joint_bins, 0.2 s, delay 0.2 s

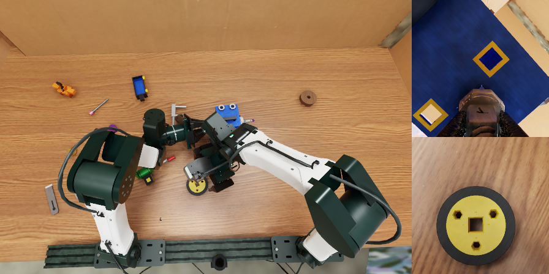R joints 40 105 66 -42 -30 -76, 216 35 71, -22 45 -87, 89 46 2, 89. L joints -14 120 42 59 56 -120, 374 19 90, 31 -93 -18, 72 10 69, 18. Camera 62 39 785, 37 -2 -93, -3 -100 1

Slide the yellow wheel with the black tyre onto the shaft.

128 128 129 127 128 128 254 128 128 128 128 128 128 21
